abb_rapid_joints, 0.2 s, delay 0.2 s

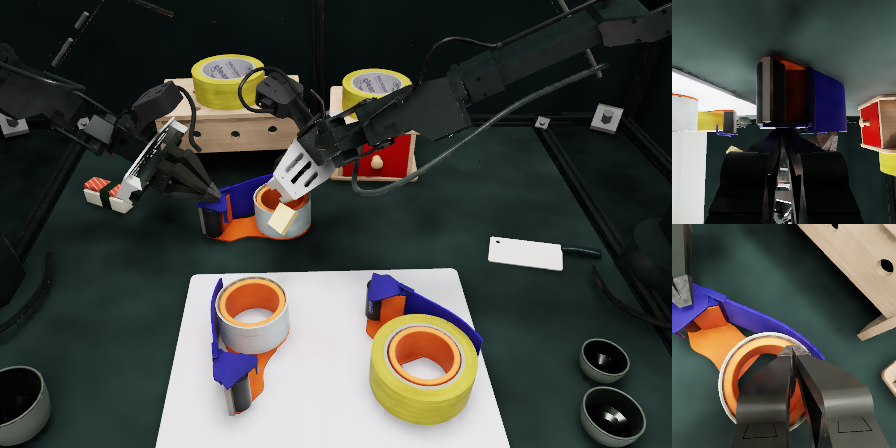R joints -8 21 12 -58 30 68, 143 64 70, 49 56 -66, 82 -55 14, 0. L joints 51 -6 63 -94 50 140, 107 159 68, -18 -84 -50, 98 -22 2, 0. Camera -502 23 510, 77 -5 -63, -5 -100 2
T_ROB_R: MoveAbsJ [-7.6,21.0,11.7,-57.6,30.3,68.3], vmax, fine, tool0;
T_ROB_R: g_MoveTo 0.0;
T_ROB_L: MoveAbsJ [50.8,-6.4,62.7,-94.4,49.6,140.2], vmax, fine, tool0;
T_ROB_L: g_MoveTo 0.0;

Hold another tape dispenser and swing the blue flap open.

T_ROB_R: MoveAbsJ [-10.9,24.7,7.4,-54.4,28.8,62.4], vmax, fine, tool0;
T_ROB_L: MoveAbsJ [50.6,-5.5,63.1,-94.1,48.9,140.1], vmax, fine, tool0;
